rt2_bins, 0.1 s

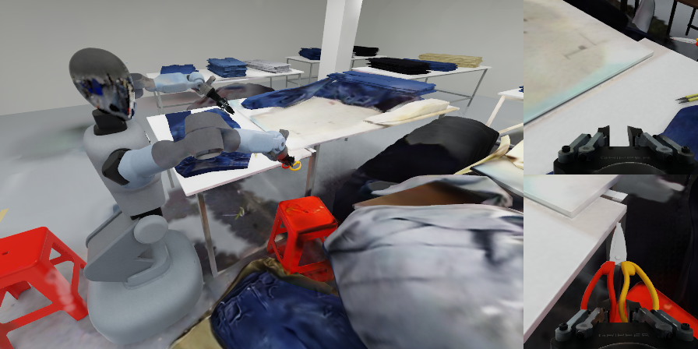R 705 -213 34, 61 32 -73, 47 -88 0, 20. L 648 341 169, 54 -53 -65, -70 -71 0, 23. Camera 59 -1002 635, 43 72 -55, 86 -52 0

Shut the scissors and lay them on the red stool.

0 129 122 118 127 129 120 255 128 128 128 128 128 128 196
